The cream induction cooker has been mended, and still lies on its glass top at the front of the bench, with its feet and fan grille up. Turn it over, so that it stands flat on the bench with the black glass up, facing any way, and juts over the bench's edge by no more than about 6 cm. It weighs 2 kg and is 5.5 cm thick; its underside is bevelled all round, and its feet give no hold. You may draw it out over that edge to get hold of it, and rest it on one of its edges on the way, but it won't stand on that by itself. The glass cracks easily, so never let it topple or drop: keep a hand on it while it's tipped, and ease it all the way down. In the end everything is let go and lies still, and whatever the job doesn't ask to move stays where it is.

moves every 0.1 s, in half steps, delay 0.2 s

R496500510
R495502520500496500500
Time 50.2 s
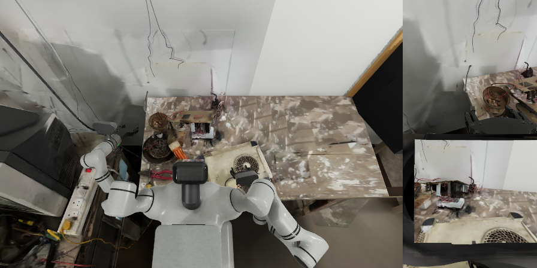C561 R550794359488558581598497517066e591721256 L408765404518558579598499478066e413753306

R484502544499492502500
R480504563497490501500
R474504585496488500500
R468504598494486501500
R468506593489490498500
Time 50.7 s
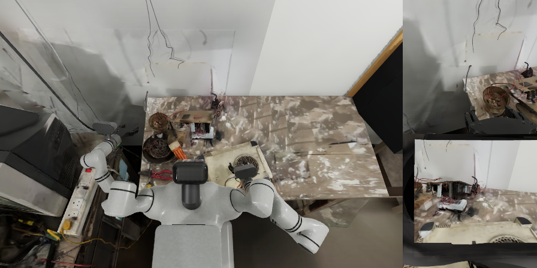C561 R547796369484560579598498522066e597726270 L408765404518558579598499478066e413753306

R474504585486494496500
R477502564482496496500
R487502548478496494500
R490502539475496491500
R494498536475498491500
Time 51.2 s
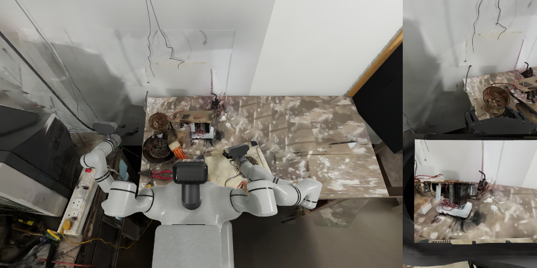C561 R541798387480570569596500528066e603726307 L408765404518558579598499478066e413753306

R492498532475498491500
R493498531475498491500
R493498531473500490500
R493498531473500490500
R489498529472500492500
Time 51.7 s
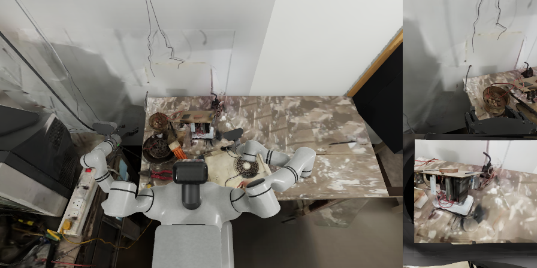C561 R539800394485586549596500529066e598714333 L408765404518558579598499478066e413753306

R490500524469500493500
R488500523468502492500
R485500521468502492500
R482500517474500493500
R481500512479500496500
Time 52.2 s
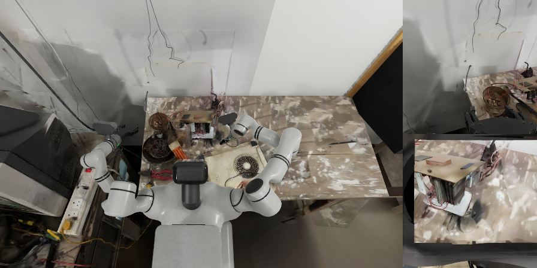C561 R539801401494597524596499529066e585705349 L408765404518558579598499478066e413753306

R487502506485500498500
R491500504491502499500
R494500499
hold
hold
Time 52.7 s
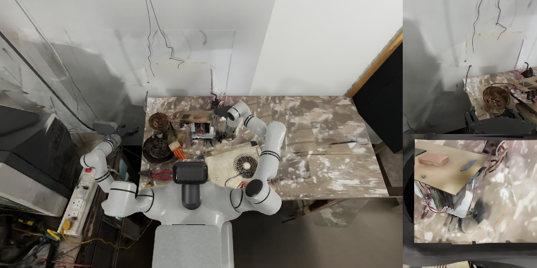C561 R537801403497599510596500529066e573705355 L408765404518558579598499478066e413753306

hold
R498510499
R498520499
R502542501
R504558500
R503568495
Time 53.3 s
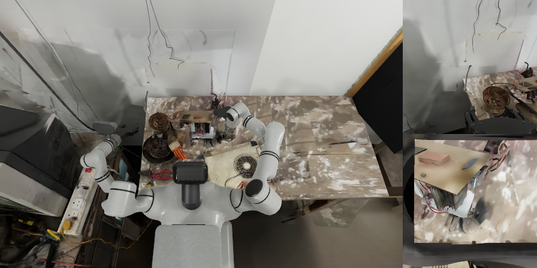C561 R536803403496599510596501529066e572707355 L408765404518558579598499478066e413753306

R501568494
R505552484
R507532476
R509514475
R513506475
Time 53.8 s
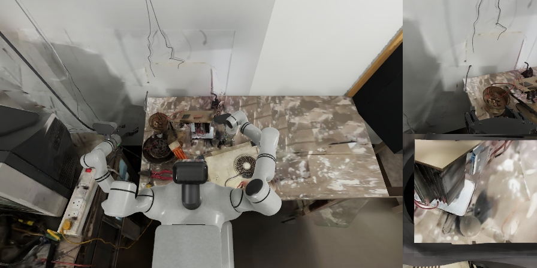C561 R537817401496599510596501529066e570715354 L408765404518558579598499478066e413753306

R514502473
R519504465
R521508459495500497500
R522510457493500496500
R522510457493502496500
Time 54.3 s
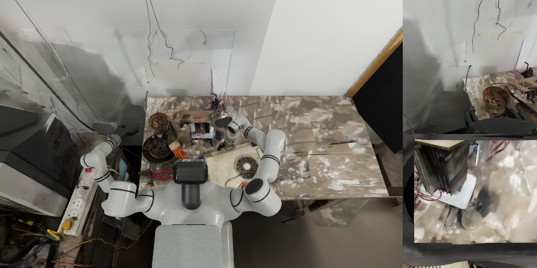C561 R537817398495599513596501529066e575715351 L408765404518558579598499478066e413753306

R523510455493502496500
R522510457493500496500
R522510457493500496500
R522510460493500496500
R522510460493500496500
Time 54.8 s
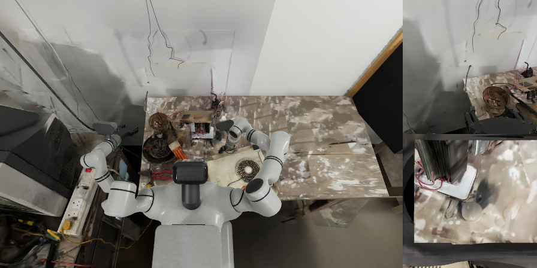C561 R538817393495599513596501529066e579715349 L408765404518558579598499478066e413753306

R517502476493502496500
R512494491493502496500
R510470499498502496500
R502448504503500499500
R504432500517498503500
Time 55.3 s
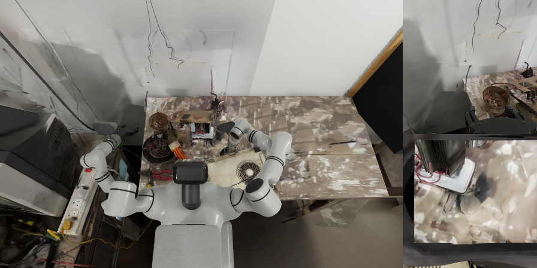C561 R540816390496599511596500528066e582714348 L408765404518558579598499478066e413753306

R507426500528500508500
R513442494535506512500
R517458496538514514500
R514474490535520519500
R512480491532526524500
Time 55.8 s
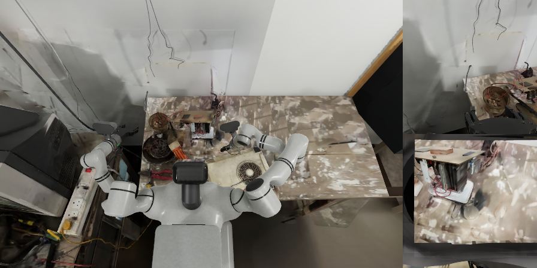C561 R540801389490594531597502525066e594708340 L408765404518558579598499478066e413753306

R511488486529528530500
R509490482527528533500
R507490476524528538500
R509490475522530540500
R512490465518530544500
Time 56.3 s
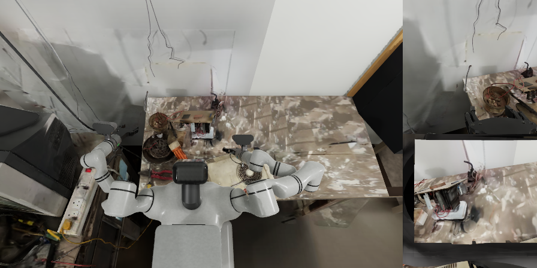C561 R541795387478578559597523505066e605719314 L408765404518558579598499478066e413753306

R512488458513528548500
R520490442508526547500
R523492425503524544500
R525494414500522542500
R527492411498520541500
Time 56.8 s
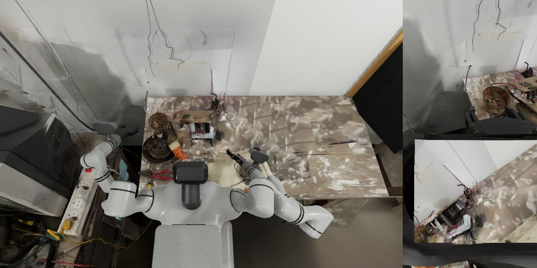C561 R544791377467557575579560489066e601724275 L408765404518558579598499478066e413753306

R529494403496518540500
R531494397495516539500
R534498387494516536500
R536498381493516534500
R538508373492520528500
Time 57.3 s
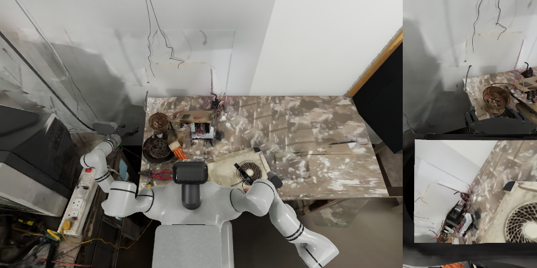C561 R550789354461545580550584477066e591712252 L408765404518558579598499478066e413753306

R538512373493522526500
R537522372494526525500
R536526377496528521500
R526538405498526518500
R518546433503520514500
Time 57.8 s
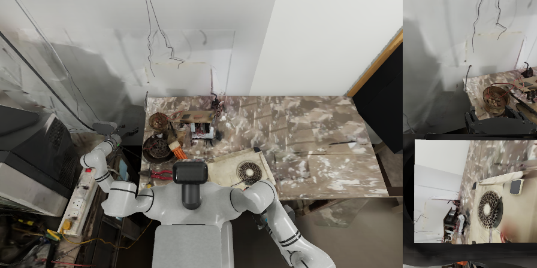C561 R560792322466541585523591465066e582707244 L408765404518558579598499478066e413753306

R506556471506512509500
R498566492507506507500
R491558511507502504500
R488550519505500503500
R494530517
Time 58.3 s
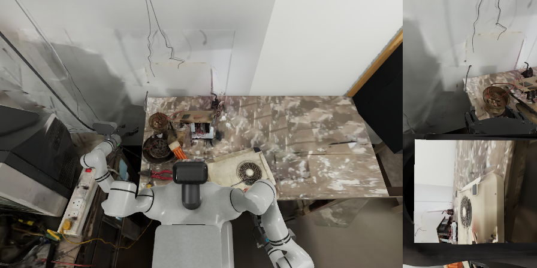C561 R564807309474538589511593464066e574725247 L408765404518558579598499478066e413753306

R496518514
R498506508
hold
hold
hold
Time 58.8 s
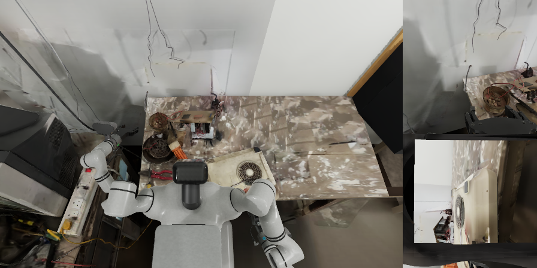C561 R563813312473536589510593466066e573735253 L408765404518558579598499478066e413753306

R500498504
R499500506502500501500
R497500512504500500500e496512510
R495500520
R489498526506502501500
R489500526508502502500
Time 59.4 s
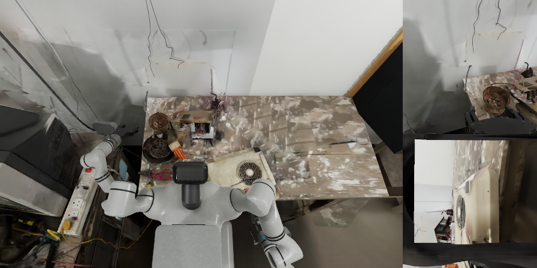C561 R562813314473534590510594468066e572736254 L408765404518558579598499478066e413753306

R489496526508500502500
R490490527506500501500
R495482516
R496470510503500502500
R498446508507496504500
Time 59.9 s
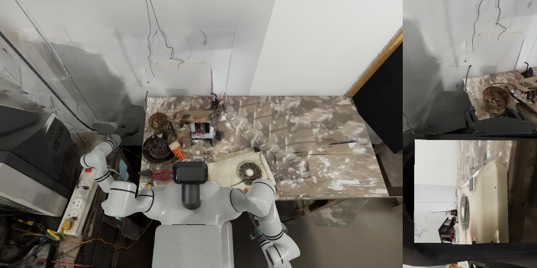C561 R560813320474530592508595471067e572737255 L408765404518558579598499478066e413753306

R496430510509492505500
R496410514507480507500
R494400517505472508500
R494398525496468507500
R493406526487466506500
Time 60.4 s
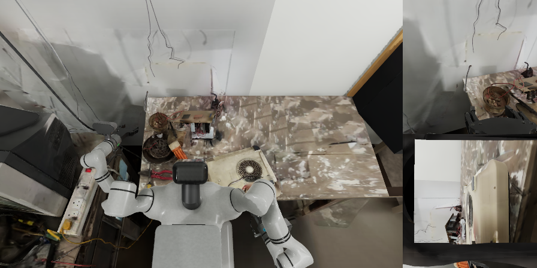C561 R560800321465529589507596472067e579724250 L408765404518558579598499478066e413753306

R492410532479468504500
R491414537473470502500
R489414548468474502500
R487414555465474500500
R482416567463480499500
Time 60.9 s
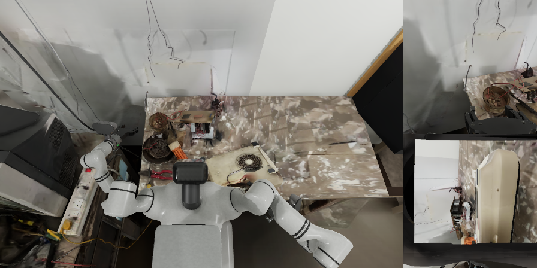C561 R557780329442541571511590457067e597695257 L408765404518558579598499478066e413753306

R479420572463484496500
R480432575464490494500
R479440576466492491500
R477454575470498484500
R474460576474504477500
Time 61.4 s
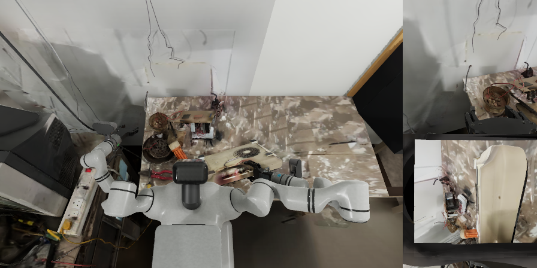C561 R553761346435561546517570431067e603663284 L408765404518558579598499478066e413753306

R477472564479508473500
R480478556486508470500
R483488551487510468500
R482492552486512466500
R485502547486512461500e343444572
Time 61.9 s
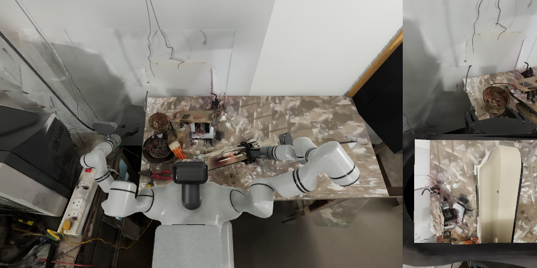C561 R547753363452580535523550416067e586643303 L408765404518558579598499478066e413753306

R489506545487512459500
R494508541493510463500
R494508536496506465500
R499508521497504475500
R500504512499502483500
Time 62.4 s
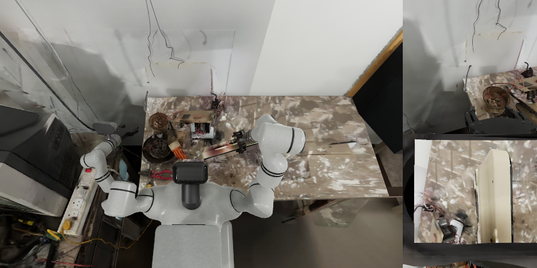C561 R542753374481594530524534409067e552633316 L408765404518558579598499478066e413753306

R502502504500502493500
R500500504
hold
hold
hold
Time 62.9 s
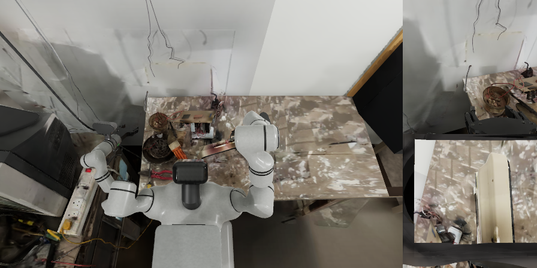C561 R542754376491595529526531408067e539634318 L408765404518558579598499478066e413753306

hold
R502500501501498498492
R501500498501496498492
R503502495501496498471
R504502493500498500475
R502502497500500500481
R502502497500500500481
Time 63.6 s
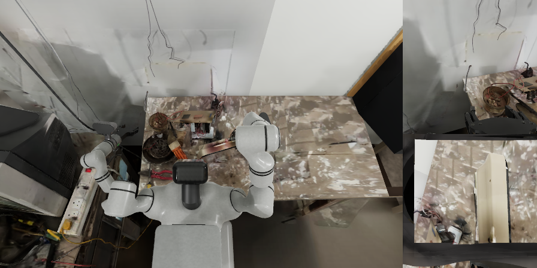C561 R542754376491595530528531409055e539634317 L408765404518558579598499478066e413753306

R502500497500500500481
hold
R501498498
R501496498
R501492498
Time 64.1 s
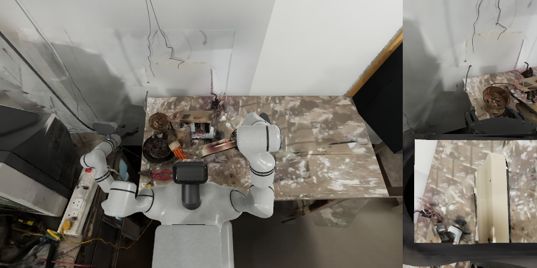C561 R542754376491595530528531409055e540634317 L408765404518558579598499478066e413753306

R502488501
R500484504
R500480512
R499480516
R502478520506500499490
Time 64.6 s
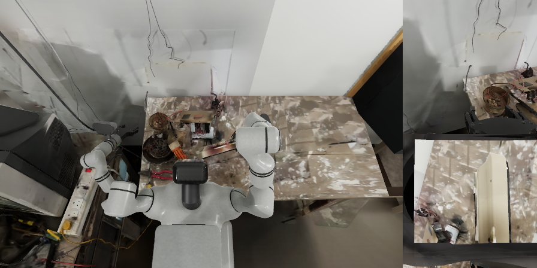C561 R542753373491596527528529408055e539634316 L408765404518558579598499478066e413753306

R504482521506500499490
R503486518
R501488517
R501488517
R500490519
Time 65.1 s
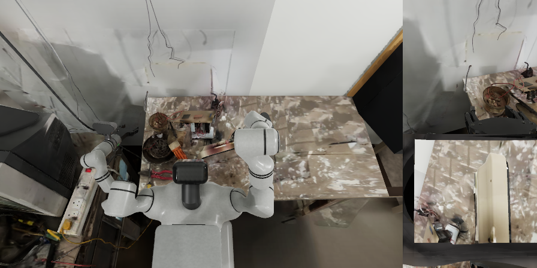C561 R542752373491596527529528408055e538634314 L408765404518558579598499478066e413753306

R503490518
R503490518506502499490
R502490520506502499490
R502490520506502499490
R500490519507500500490
R500490519
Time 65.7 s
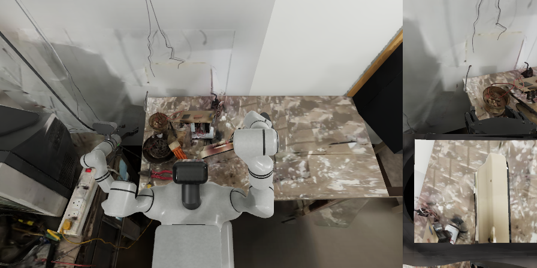C561 R542752373491596527528528408055e538634314 L408765404518558579598499478066e413753306

R500490519
R501490517
R501490517
R501490517
R495490516504494500490
R492490514504488500490
R485492509504472500490
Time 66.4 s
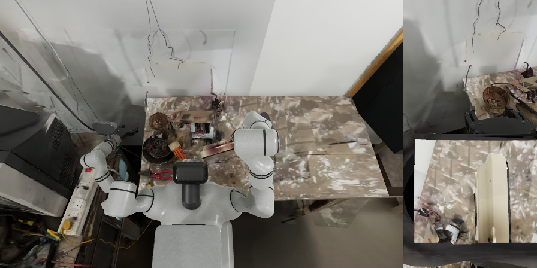C561 R542751373491596528529529409055e539633314 L408765404518558579598499478066e413753306

R482494506502460501490
R492494509502450501490
R504494512503444502490
R526494516503444502490
R537494516501444503490
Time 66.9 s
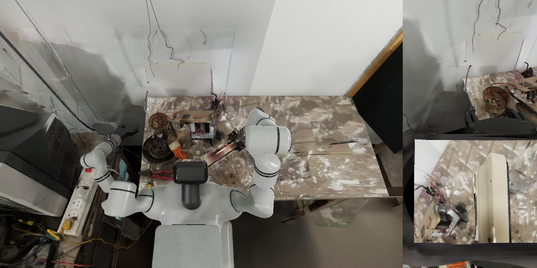C561 R539751373482596523559529425055e547633316 L408765404518558579598499478066e413753306

R553496516501444503490
R564498514501444503490
R574498513499444502490
R578498511498444503490
R580498504498444503490
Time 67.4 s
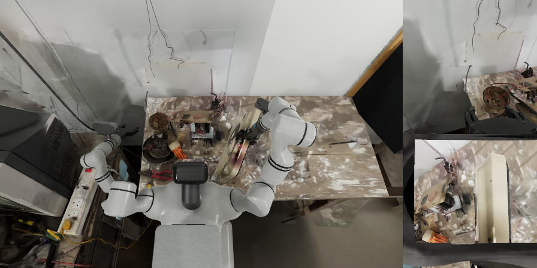C561 R552750376473596512590530468055e565639325 L408765404518558579598499478066e413753306

R580500500496444502490
R576500495496444502490
R571500492495444504490
R562500484493444503490
R554502477493442503490
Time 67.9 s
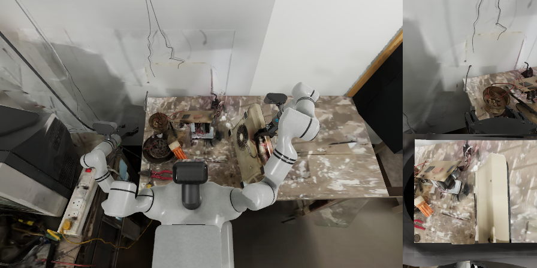C561 R574750379472596497594529520055e575652337 L408765404518558579598499478066e413753306

R546500472494440501490
R541498471497442498490
R539494482501442494490
R542490493505444491490
R539488512510444492490
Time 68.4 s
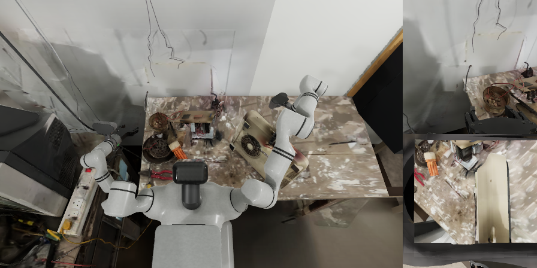C561 R589751376481597483571526566055e579664345 L408765404518558579598499478066e413753306

R539488529514444492490
R532492543517444492490
R525494546516444493490
R514498546515450495490
R505504545514458497490
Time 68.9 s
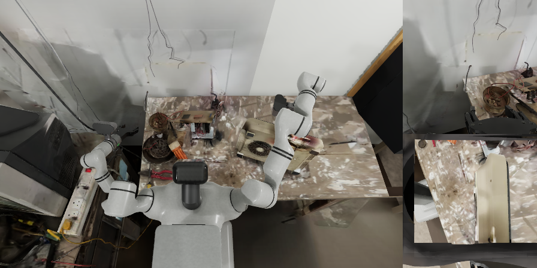C561 R599749382496599489529512595055e578664346 L408765404518558579598499478066e413753306

R502504534510470499490
R500502523507482500490
R500502507503492499490
R501502498
R501502498500500500514
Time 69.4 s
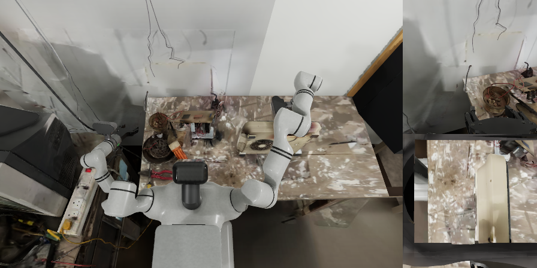C561 R600751392500600498500502600055e577664346 L408765404518558579598499478066e413753306

R501504498
R499506497
R500508493497500501492
R499508490497500501490
R499506490497500501493
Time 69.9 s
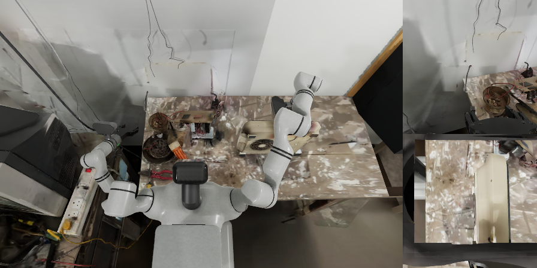C561 R601751393501600500500500600063e577664346 L408765404518558579598499478066e413753306

R498504487
R499504490
R501504491
R502504492
R501502491
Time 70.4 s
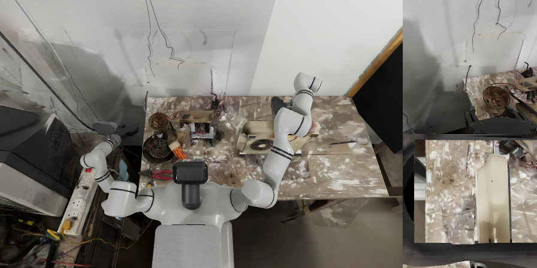C561 R600752393500600500499500600055e577663346 L408765404518558579598499478066e413753306

R499504490
R499504490
R500504488
R500504488
R499504490
R501504491
R500504488
R500506488
R499504490
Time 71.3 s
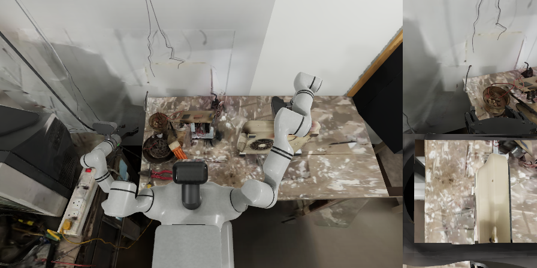C561 R601752393500600500500500600055e577664346 L408765404518558579598499478066e413753306

R501504491
R500504488
R500504488
R500504488
R500504488
R500504488
R499504486
R499502486500500500500
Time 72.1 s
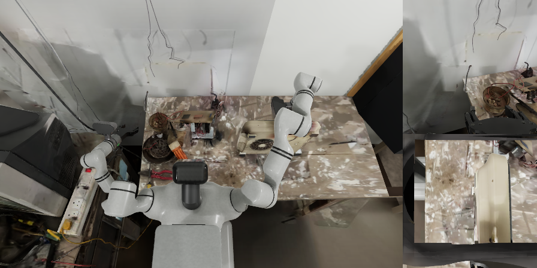C561 R601752393500600500500500600055e577663345 L408765404518558579598499478066e413753306

R500500477503500499500
R502498471507502500500
R503496462512502500500
R501494456516500501500
R500496446521500504500
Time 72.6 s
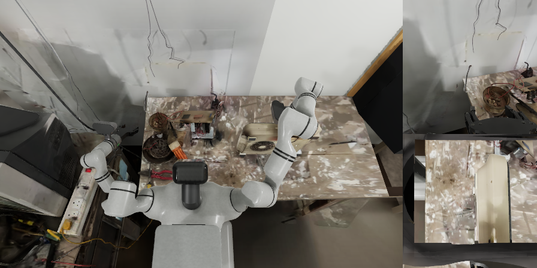C561 R600752389500600504500496600055e579656338 L408765404518558579598499478066e413753306

R499498441524500507500
R502504433527500510500
R500508434531498510500
R498512435531498510500
R496514441532498508500
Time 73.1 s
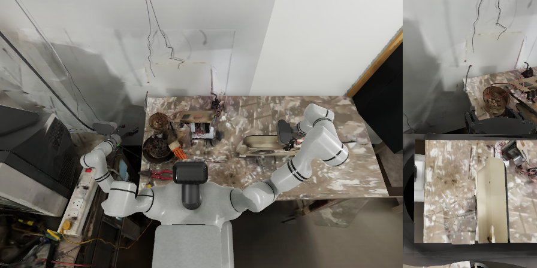C561 R601753373496597522499478597056e588647310 L408765404518558579598499478066e413753306

R497522440536498506500
R500532432539500505500
R502540428536502503500
R502540436536506503500
R501540444534506502500
